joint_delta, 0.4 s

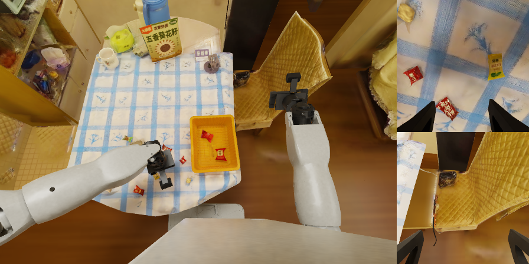R joints 5 -8 -1 98 1 -41 0, 601 -292 239, 79 -10 -61, -1 -99 15, 89. L joints 18 53 -69 -105 -57 -12 63, 325 206 104, 0 -1 -100, -36 93 -1, 54. Torso joints -111. Base. Head 0 69. Camera 159 58 932, 36 0 -93, 1 -100 0

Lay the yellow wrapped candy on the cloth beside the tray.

L469539508527511528446501 B500500500
